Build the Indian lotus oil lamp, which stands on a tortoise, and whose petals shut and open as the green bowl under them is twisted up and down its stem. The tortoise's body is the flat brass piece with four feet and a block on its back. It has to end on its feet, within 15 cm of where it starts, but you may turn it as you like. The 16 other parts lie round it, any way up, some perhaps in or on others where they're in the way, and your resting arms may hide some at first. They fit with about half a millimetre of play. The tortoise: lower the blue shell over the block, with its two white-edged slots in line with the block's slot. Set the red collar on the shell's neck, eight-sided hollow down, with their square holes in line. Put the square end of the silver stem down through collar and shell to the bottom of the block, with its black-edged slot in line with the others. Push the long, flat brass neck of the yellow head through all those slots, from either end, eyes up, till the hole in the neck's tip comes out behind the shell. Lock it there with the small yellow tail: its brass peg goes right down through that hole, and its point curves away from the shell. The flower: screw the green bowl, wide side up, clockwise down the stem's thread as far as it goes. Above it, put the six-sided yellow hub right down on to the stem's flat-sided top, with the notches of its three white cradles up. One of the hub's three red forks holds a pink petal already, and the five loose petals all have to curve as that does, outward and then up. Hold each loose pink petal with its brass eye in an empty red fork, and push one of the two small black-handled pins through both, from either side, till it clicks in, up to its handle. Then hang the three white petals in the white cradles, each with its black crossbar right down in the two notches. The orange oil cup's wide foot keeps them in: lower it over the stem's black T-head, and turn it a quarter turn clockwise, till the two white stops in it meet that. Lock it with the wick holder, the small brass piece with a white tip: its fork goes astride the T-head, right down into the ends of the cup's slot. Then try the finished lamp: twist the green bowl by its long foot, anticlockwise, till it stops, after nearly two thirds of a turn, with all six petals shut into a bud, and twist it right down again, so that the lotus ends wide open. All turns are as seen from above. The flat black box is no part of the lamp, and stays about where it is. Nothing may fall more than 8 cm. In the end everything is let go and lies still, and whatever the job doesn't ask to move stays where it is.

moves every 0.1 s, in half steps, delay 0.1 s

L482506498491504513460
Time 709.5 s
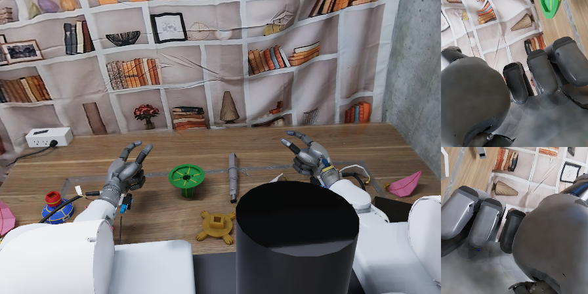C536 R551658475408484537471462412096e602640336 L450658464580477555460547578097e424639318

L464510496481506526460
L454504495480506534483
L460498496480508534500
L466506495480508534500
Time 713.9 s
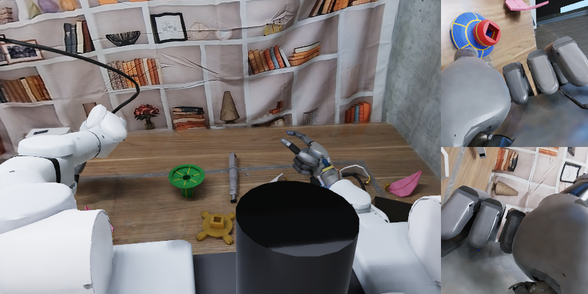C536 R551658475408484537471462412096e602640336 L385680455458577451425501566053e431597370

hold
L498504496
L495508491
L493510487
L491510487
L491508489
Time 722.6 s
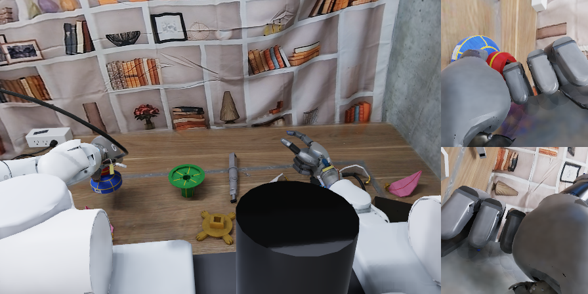C536 R551658475408484537471462412096e602640336 L418669453442575534537488592028e392582334

L546504486500522500490
L542504484500520500490
L558506482500528500490
L552506483498524500490
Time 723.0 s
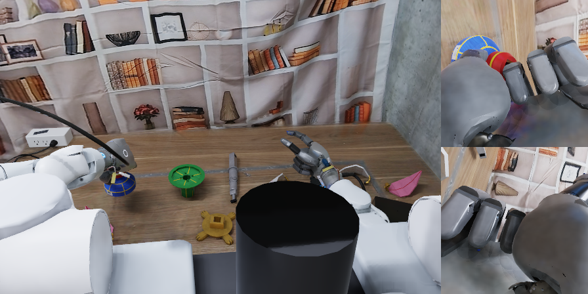C536 R551658475408484537471462412096e602640336 L429670451450574545555487583028e392581332

L550506483498522500490
L560504482500528500490
L558506482500524500490
L558508482498524500490
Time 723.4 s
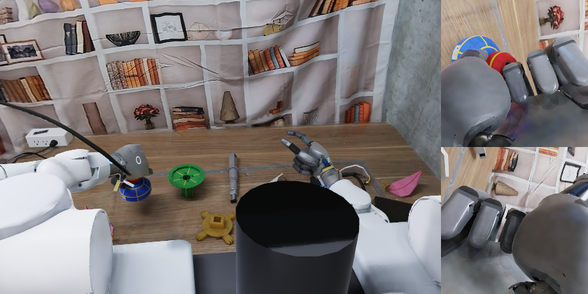C536 R551658475408484537471462412096e602640336 L441671447459574553569487571028e392581332

L568508479498530500490
L556506482500526500490
R484510476501490492500 L554506483500524500490
R466520454504480484500 L564506482498528500490
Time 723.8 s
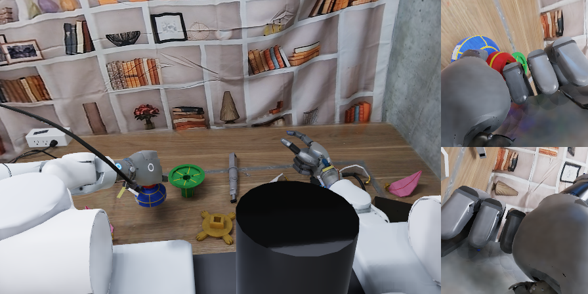C536 R551658474408485535472463411096e603640336 L452672443469574560581488557028e392581334

R468522457503482486500 L558506486498524500490
R468520457501480488500 L554504487500524500490
R465520450502476484500 L562504484500528500490
R472516457503482486500 L556504486500524500490
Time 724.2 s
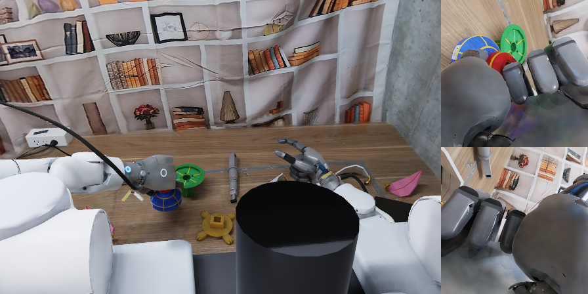C536 R545662465403494522481467407096e606638334 L465673440481574564590488541028e394581337

R468516457503482486500 L556502486500524500490
R463520450502478484500 L562504484500528500490
R470516457501480486500 L558504488498524500490
R470514457501480486500 L557500490498524502490
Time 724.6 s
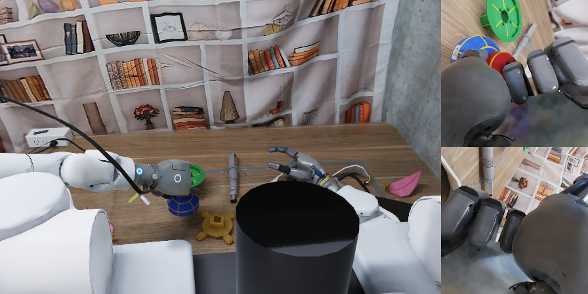C536 R538665457400504508491471405096e610636334 L477673437494574567596487523028e396582343

R466516454504478484500 L565496492500528502490
R468512459503480488500 L561492494500524500490
R468514459503480488500 L559496492502524500490
R465514452504478484500 L565500489502528500490
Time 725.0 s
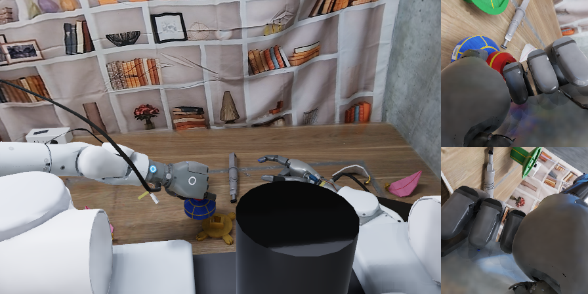C536 R533668449401513495501472404096e612635334 L488673434504575566599488508028e400581349

R470512461503480486500 L558502488500522500490
R468512461503480486500 L539508494500514500490e520516520
R470514459503480486500 L526512497500512500490e517518514
R472512461501482488500 L524514496498510500490
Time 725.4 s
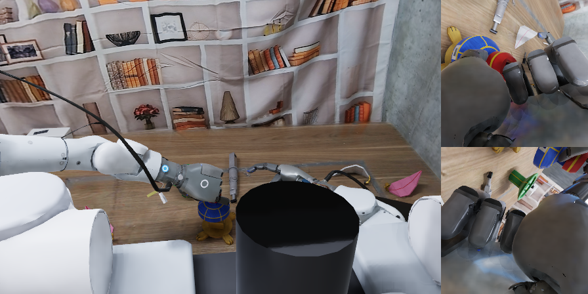C536 R526672439405525480513474404096e614633335 L499674432514574566599488491028e404582355

R480506476501490492500 L516508498
R484502480503490494500 L506510501
R484504480503490492500 L500512500
R486506482501490492500 L500514498
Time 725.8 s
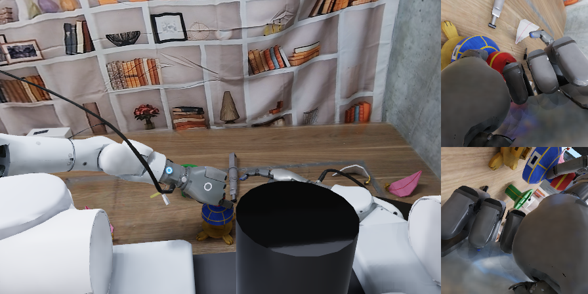C536 R522673434409531472520474405096e615631336 L501676432516575565599489488028e406584357

R487502485501492494500 L502512498
R489502487500494496500 L502510498
R489504487500494496500 L500510498
R489504487500494496500 L500510498
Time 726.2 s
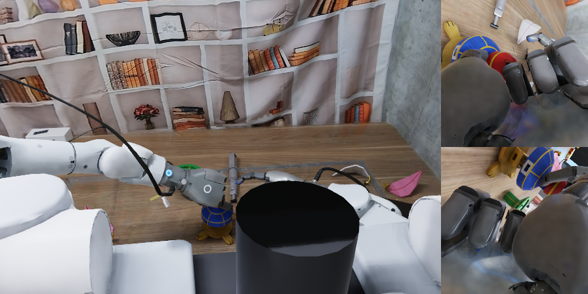C536 R520674431412535468523473406096e616631337 L500678432516574565599489488028e407585357

R491502487502494496500 L500512498
R493502491502494496500 L502508498
R496500496 L502506496
L502502498
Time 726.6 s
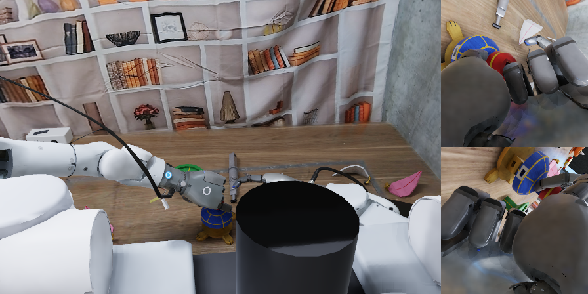C536 R519675429414537465526474407096e616630337 L500679432516574565599489488028e407586357

hold
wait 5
L501500506
L503500512500502498490
L503500510
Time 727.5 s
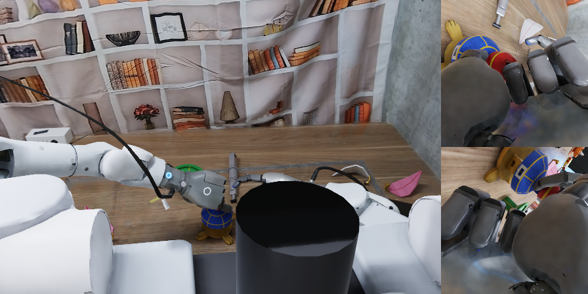C536 R519675429414537465526474407096e616630337 L500680432517575564599488487028e407586357

L499504506
L500508502
L500512500
L498514498
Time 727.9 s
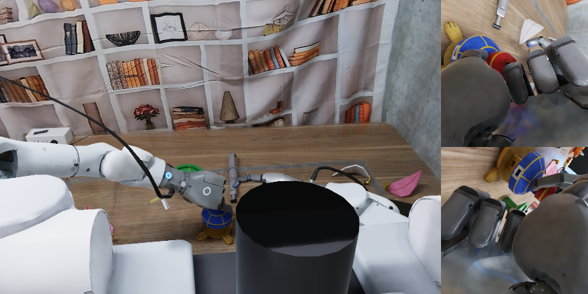C536 R519675429414537465526474407096e616630337 L501681433518574564598488487028e408587358

L498510498
L498504498
hold
hold
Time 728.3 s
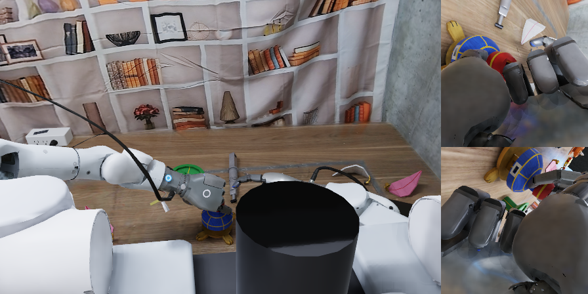C536 R519675429414537465526474407096e616630337 L500682433518574564598488487028e408588358

hold
L500502500
L500506500
L500508500
L500510500
L500514500
L500516500
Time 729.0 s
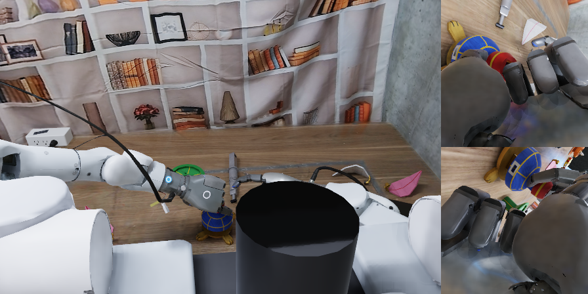C536 R519675429414537465526474407096e616630337 L500684433518574564598488487028e409589358

L500512500
L500514500
L500516500
L500512500
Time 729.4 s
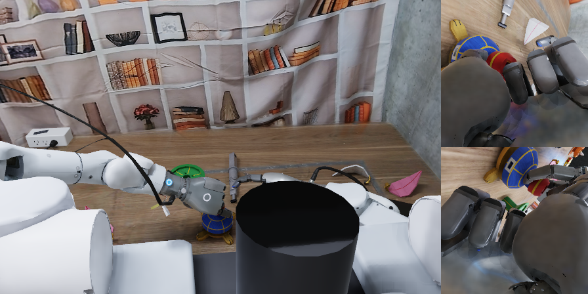C536 R519675429414537465526474407096e616630337 L500686433518574564598488487028e410590358

L500512500
L500514500
L500512498
L500506498
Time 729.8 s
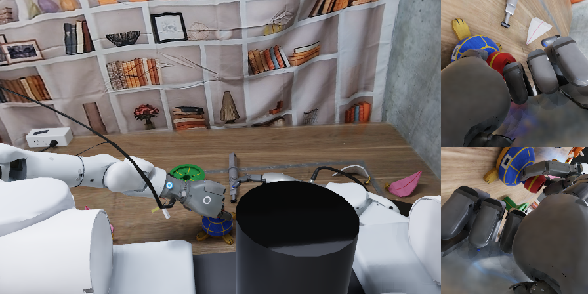C536 R519675429414537465526474407096e616630337 L500688433518574565598488487028e410591358

L500504498
L500504498
L500504498
L500500500
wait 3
L498496502500500500532
L498492504500500500532
L494484495500500500525
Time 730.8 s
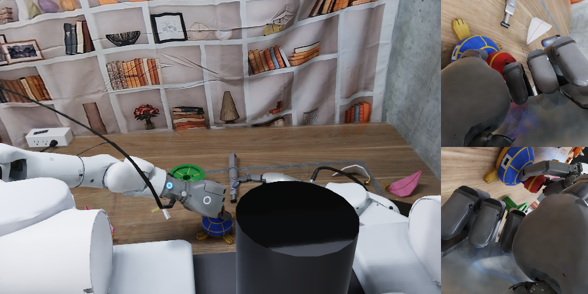C536 R519675429414537465526474407096e616630337 L501688433518574565598487487039e410591358

L491484485500500500505
L490472479
L490464475
L491450465
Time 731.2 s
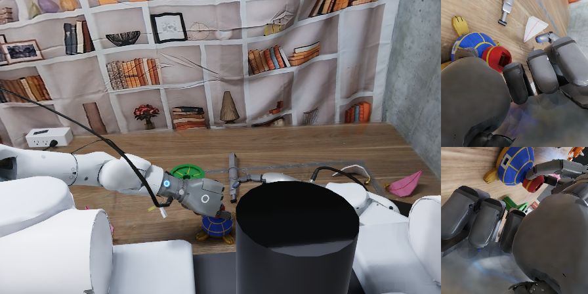C536 R519675429414537465526474407096e616630337 L499684430518574565598487487053e407588356

L492440457
L495460473
L499482492
hold
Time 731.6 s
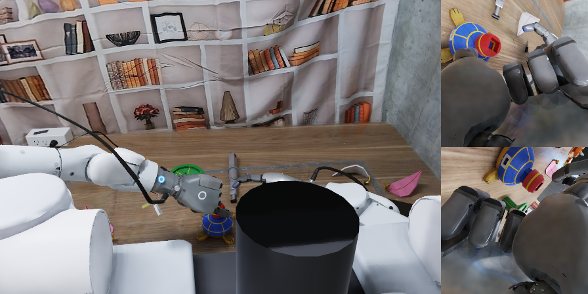C536 R519675429414537465526474407096e616630337 L498675424519574565598487486053e402584351

hold
hold
hold
hold
hold
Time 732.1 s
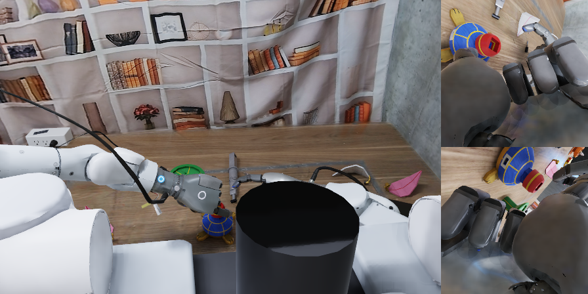C536 R519675429414537465526474407096e616630338 L498675424518574565598487487053e401583351

hold
R497504510513496491460
R494506519526490484460
R495504526530488483479
R497508526530488481494
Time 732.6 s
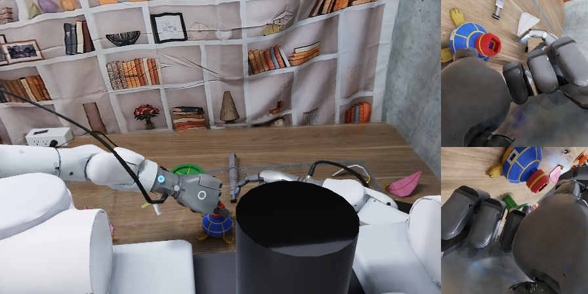C536 R518676431419548466530483406052e615630340 L498675424518574565598487487053e401583351

R497508526530488481500
R497506526530488481500
R497506526530488481500
R495508526530488481500
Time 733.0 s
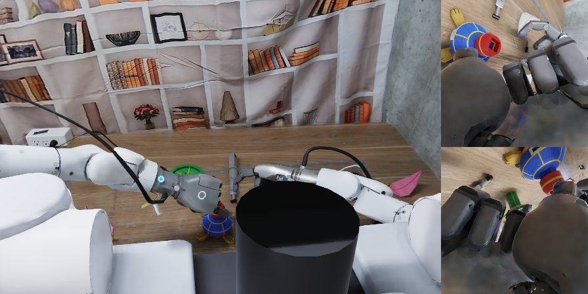C536 R518678436431567472537499407048e613628346 L498675424518574565598487487053e401583351

R495508526530488483500
R496506524530488483500
R496508524530488481500
R494506523530488481500
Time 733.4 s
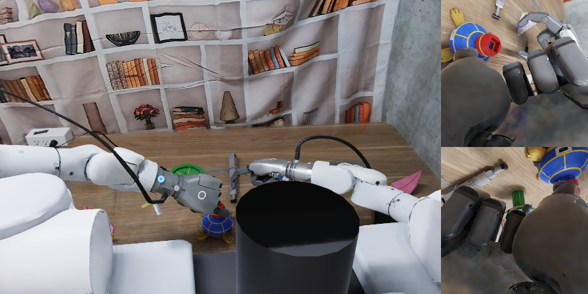C536 R517680440444581483547514413048e612626351 L498675424518574565598487487053e401583351

R494504523530488483500
R494504523530486483500
R494506521530486481500
R494506523530488481500
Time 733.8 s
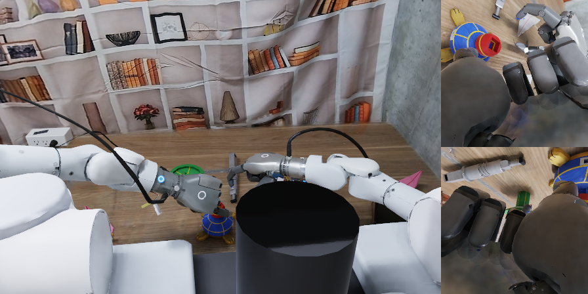C536 R517682445458591498558525422048e611624355 L498675424518574565598487487053e401583351

R492506521530488483500
R492504521530486483500
R492504521530486481500
R490504521530488481500
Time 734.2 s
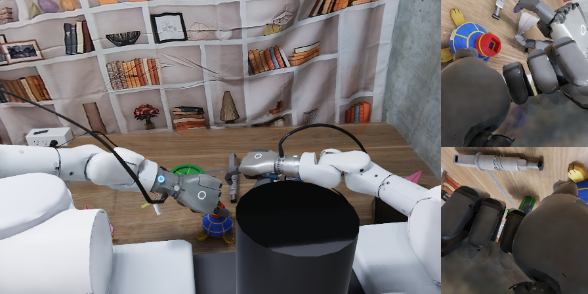C536 R517684450472595516569532435048e610622358 L498675424518574565598487487053e401583351

R488504519530488483500
R488506517530486483500
R490506519530486483500
R490506521530486483500
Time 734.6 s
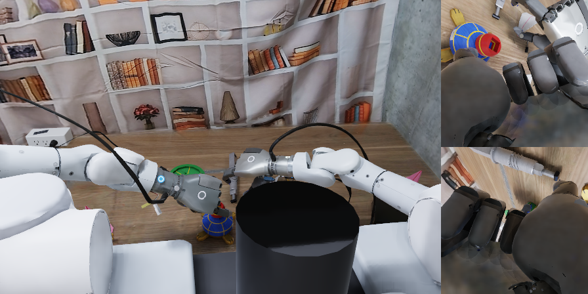C536 R517686455483592535579534449048e609621360 L498675424518574565598487487053e401583351

R490506519530486481500
R488506517530486481500
R488506517530486483500
R488508517530486483500
